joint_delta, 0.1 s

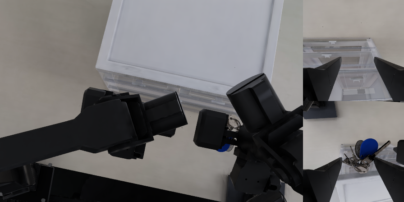R joints 39 65 78 -89 1 -137, 150 -167 247, 20 13 -97, 5 99 14, 62. L joints -64 89 71 -62 -22 122, 192 38 165, 40 2 -92, 6 100 5, 68. Camera 68 -18 869, 19 3 -98, 14 -99 0

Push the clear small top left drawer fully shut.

R500500500500500500494 L497499535461503496498
